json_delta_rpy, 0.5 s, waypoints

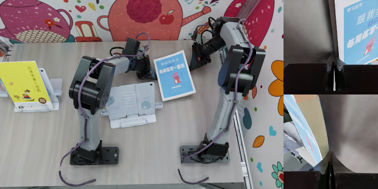R 389 -207 51, -9 59 -81, 11 -80 -59, 0. L 363 -39 12, 13 -72 -68, 0 -69 73, 0. Camera -23 28 810, 35 0 -94, -2 -100 -1

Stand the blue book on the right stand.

{"right": {"position": {"x": -2.2, "y": 10.2, "z": 13.6}, "rotation": {"roll": 2.1, "pitch": 0.6, "yaw": -0.3}}, "left": {"position": {"x": -2.0, "y": 0.6, "z": -1.8}, "rotation": {"roll": 1.0, "pitch": 0.4, "yaw": -0.2}}}
